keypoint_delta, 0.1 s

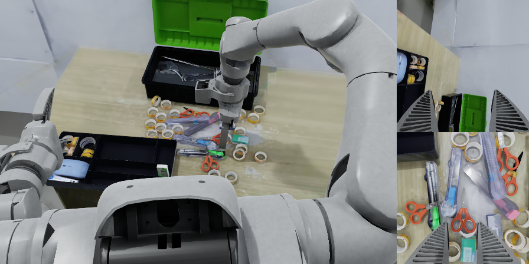R 78 878 737, -4 100 1, 18 0 98, 57. L -326 626 586, -10 36 93, -5 -93 35, 119. Camera 903, 0 76 65, 100 0 0

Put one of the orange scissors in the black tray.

R498503501499501497500500506
